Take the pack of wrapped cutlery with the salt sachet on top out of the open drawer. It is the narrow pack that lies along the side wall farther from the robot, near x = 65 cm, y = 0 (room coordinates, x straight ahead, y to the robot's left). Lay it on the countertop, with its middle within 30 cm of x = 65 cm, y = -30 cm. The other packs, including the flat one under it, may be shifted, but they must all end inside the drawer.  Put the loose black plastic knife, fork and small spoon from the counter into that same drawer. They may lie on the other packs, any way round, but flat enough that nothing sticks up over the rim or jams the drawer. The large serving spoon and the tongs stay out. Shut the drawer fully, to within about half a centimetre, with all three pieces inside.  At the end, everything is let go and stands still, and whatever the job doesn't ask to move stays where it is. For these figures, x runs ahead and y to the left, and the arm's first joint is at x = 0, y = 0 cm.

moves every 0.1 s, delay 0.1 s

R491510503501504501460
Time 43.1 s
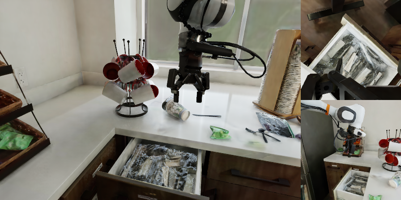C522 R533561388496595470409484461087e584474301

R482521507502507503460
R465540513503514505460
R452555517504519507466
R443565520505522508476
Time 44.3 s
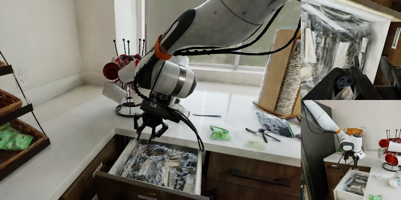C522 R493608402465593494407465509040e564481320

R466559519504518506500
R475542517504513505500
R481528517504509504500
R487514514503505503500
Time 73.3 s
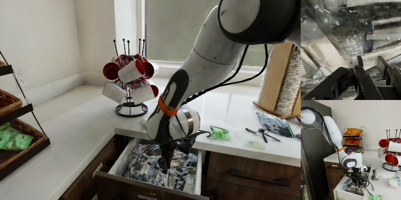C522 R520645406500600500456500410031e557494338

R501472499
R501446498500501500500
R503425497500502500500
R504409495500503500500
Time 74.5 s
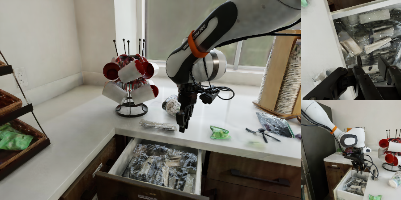C522 R540598412498600500449499414032e577476313

R593501510499503498500
R590499510500503498500
R589498511500503498500
R588498511500503498500
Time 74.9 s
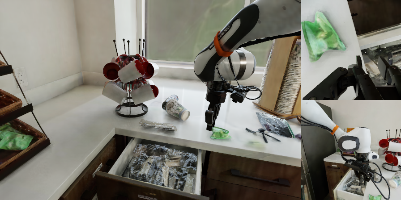C522 R568598417498600500445499417032e582476313

R588498513500503498500
R588498517499503498500
R589500519499503498500
R586502521498503499500
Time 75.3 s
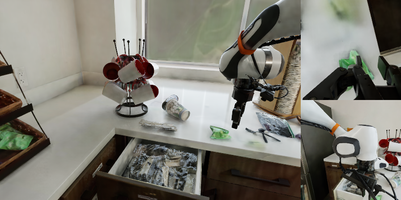C522 R595597420499600502442501419032e586477314

R584504522498504499500
R573504521497503499500
R564504519497503499500
R545504516497502499500
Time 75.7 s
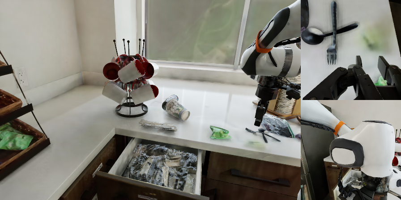C522 R620597424499600502439501421032e588479320

R532504513
R517503510
R509502507
R504502504
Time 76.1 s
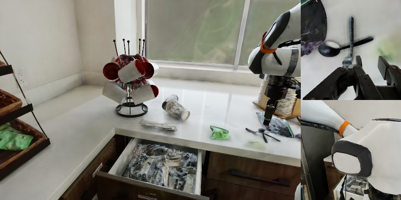C522 R629597427499600501438501421032e589481326

R503501503
R503501502
R503501502
R503501502
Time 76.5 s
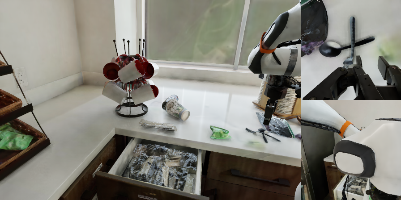C522 R630598428500600500438500421032e589481327

R502501501
hold
hold
hold
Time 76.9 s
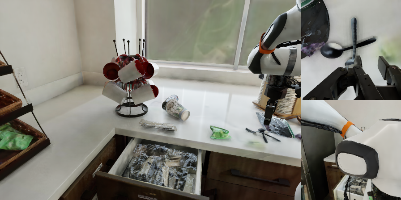C522 R630598428500600500438500422032e589482328

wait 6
R509508498
R519518497500498500500
R529531496
R535542497501497499500
R529545500502498498500
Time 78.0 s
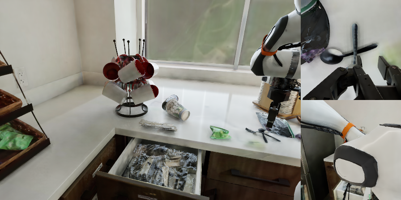C522 R634602427498600499439498421032e589483330

R520545503502498498500
R509536505
R503527506
R502518506
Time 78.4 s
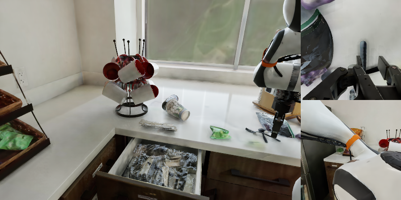C522 R640613426499600498440498420032e590487337

R502512505
R503508505
R504506504
R503505504
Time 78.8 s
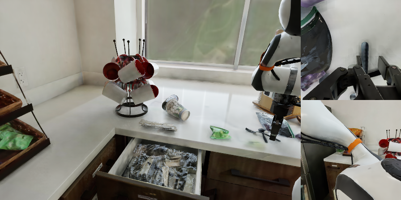C522 R640616426499600498440498420032e590488339

R503505504
R503505504
R503505504
R502504503
R501503501
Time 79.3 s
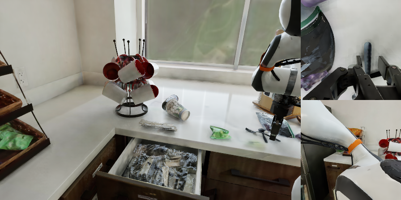C522 R640616427500600499440499420032e591489339

hold
hold
hold
hold
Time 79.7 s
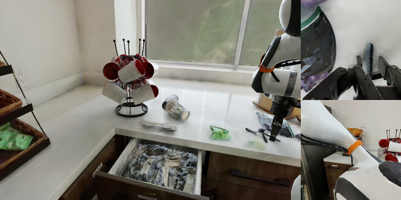C522 R641617427500600500440500420032e591489339

hold
R499499499500500500468
R499499499500500500468
R499499499500500500470
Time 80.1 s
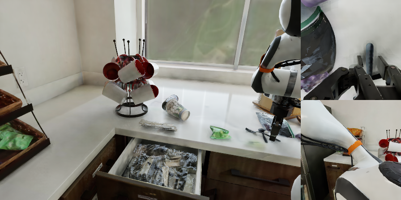C522 R641617427500600500440500420025e591489339

R499499499500500500481
R499499499500500500490
R499499499500500500490
R498485499500500500490
R498471498
R485450490
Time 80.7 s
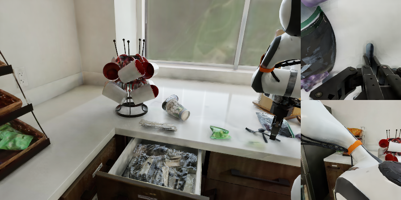C522 R641616428500600501440501420011e591488338

R472433481
R448438471
R429448465497502501490
R415471462497502501490
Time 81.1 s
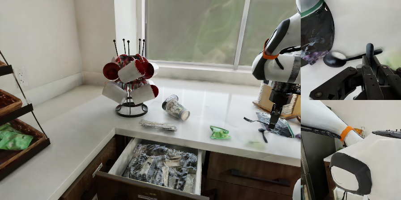C522 R633601426500600503442502419011e590482327

R409488461497502500490
R409499462497502499490
R411503465498502499490
R414503469
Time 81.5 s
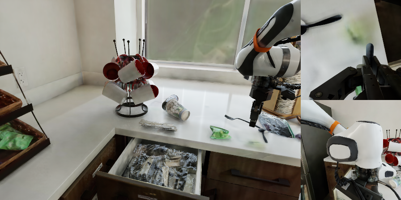C522 R605596417498600501443500418011e588476312

R416503472
R417502474500502498490
R417502475500502498490
R417502476500502497490
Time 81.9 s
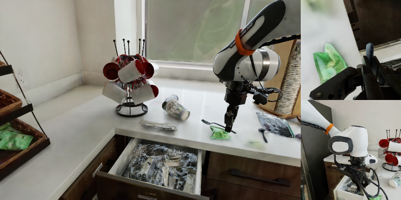C522 R577597409498600500444498417011e586475305

R418503477500502497490
R418503478501502497490
R418504479501503498490
R418507480501503498490
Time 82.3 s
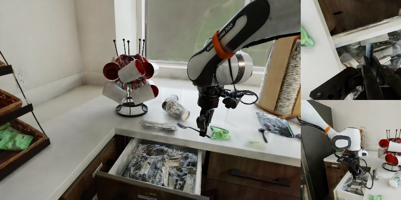C522 R550598402498600500445499417011e583474303

R418511481500503498490
R433536486499503499490
R447559493499503499490
R470581501498504499490
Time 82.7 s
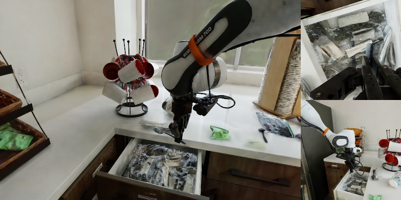C522 R527601394498600502446500416011e578475305

R486595505498504498490
R495593506498504498490
R497587506498504498490
R497571505499504498490
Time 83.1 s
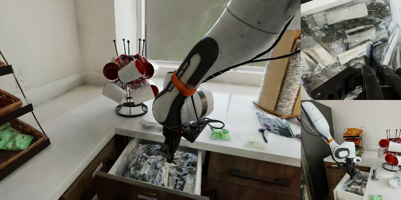C522 R522625393499600501445500416011e568480319

R496558506499503499490
R494541507499503499490
R494529508
R494518508
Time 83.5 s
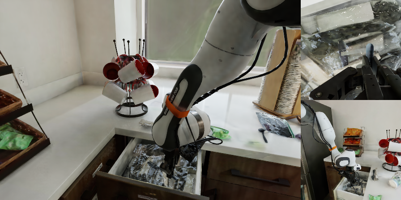C522 R523641393499600500444500417011e561487330

R494511507
R495507506
R495506505
R496506504
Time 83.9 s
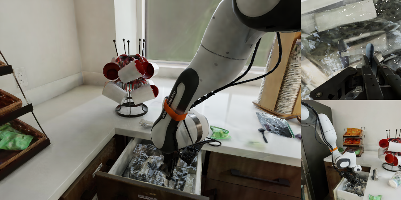C522 R522643394500600500444500417011e559489332

R496506504
R497506503
R497505502
R498503501
